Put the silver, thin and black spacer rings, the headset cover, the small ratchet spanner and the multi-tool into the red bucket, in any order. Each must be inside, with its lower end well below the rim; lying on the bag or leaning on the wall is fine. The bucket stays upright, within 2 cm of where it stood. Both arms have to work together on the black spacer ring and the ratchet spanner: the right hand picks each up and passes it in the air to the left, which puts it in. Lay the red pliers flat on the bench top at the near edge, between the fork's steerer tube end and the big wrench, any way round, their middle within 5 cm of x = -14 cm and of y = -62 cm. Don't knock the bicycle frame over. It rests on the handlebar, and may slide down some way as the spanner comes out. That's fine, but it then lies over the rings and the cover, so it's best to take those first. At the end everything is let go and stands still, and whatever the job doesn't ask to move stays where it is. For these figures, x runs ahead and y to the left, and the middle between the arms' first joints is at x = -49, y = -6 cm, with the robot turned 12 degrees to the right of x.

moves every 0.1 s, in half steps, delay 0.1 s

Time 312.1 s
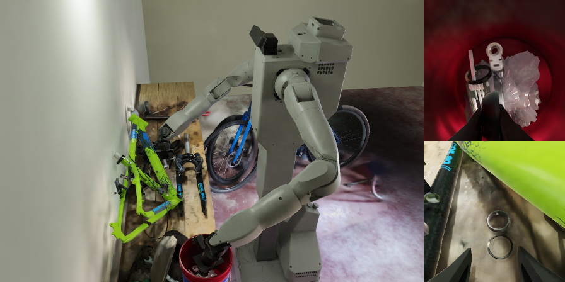C534 R434822655506549413400508498045e516754756 L487807478477595521585509552015e594713500

L502504502
hold
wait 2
R497508490502502498500 L500500500502500502518
R494516477504504496500 L500500500502500502518
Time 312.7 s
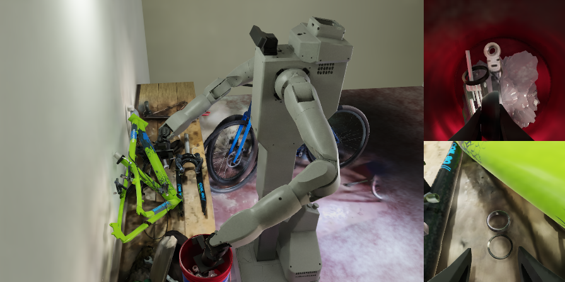C534 R434822654506549413400509498045e516755755 L487808478477595521585509551016e594714500

R493522471500504498500 L502502500500500500516
R493522471494504501500
R494522481494504503500 L499470508
R499524490494504501500 L498442518500502498500
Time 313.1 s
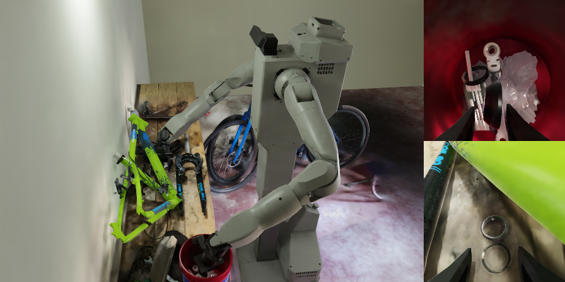C534 R433826650504548412400509500045e515756751 L488808478477595522585509552031e594712500

R499520492494504501500 L500422518498504496500
R497512494 L496438504
R497506492 L499444508
R495504491 L502450520500502498500
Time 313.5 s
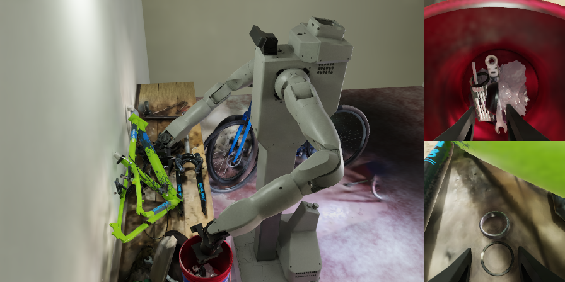C534 R433830649503546411400509501045e516758749 L486795482477595522586509551031e594700497

R495502493 L510466519501504494500
R495504491 L501448512
R497502494 L495462508
R496502496 L502454520
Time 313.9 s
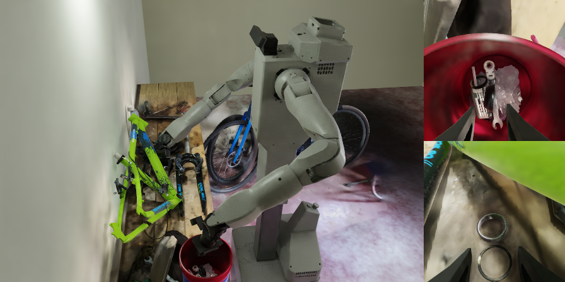C534 R433830648502546411400508502045e516759747 L487788485479595524586507550031e592687496

L495440530
L498436542502504500495
L486430543502504504495
R498502498500500500475 L483442551501506508500
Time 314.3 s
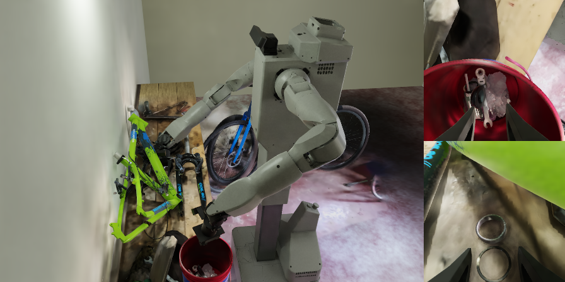C534 R432830648502546411400508502045e516759747 L488780492480595525587505549028e591674496

R498502498500500500475 L490456561501508510500
R500500498500500500485 L492468568503512514500
R500500500500500500488 L489472571504516518500
R501488510502500498488 L487476571504520524500
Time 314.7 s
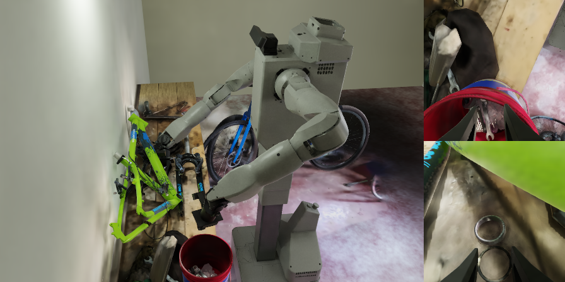C534 R432830647502545411400508502032e515759747 L486773504474593528589511544027e592665498

R502476518502500498488 L487480571502522526500
R500478518 L494488544500514516500
R498478524502500498490 L494490540501512514500
R498474522505500494490 L492492537500514518500
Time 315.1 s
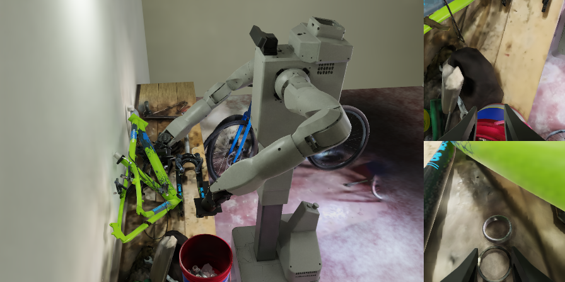C534 R434828649503547412400509501032e516758750 L484770516465588533591523534027e593661498

R498466518503498494490 L494494542500514518500
R497472514 L497494532501510510500
R497476514500500500490 L498496522501508508500
R499476514502500498490 L496496522501508510500
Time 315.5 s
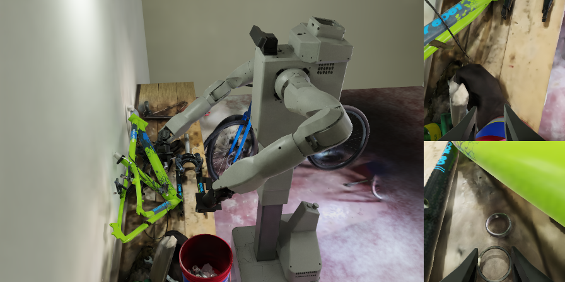C534 R434825651505549413401512501032e516756753 L483770523460584537591532527027e594661498

R499476514 L496498522501508510500
R497478514500500498490 L498496522501506508500
R499480512 L498496520501506508500
R499480512500498498490 L498498518499506506500
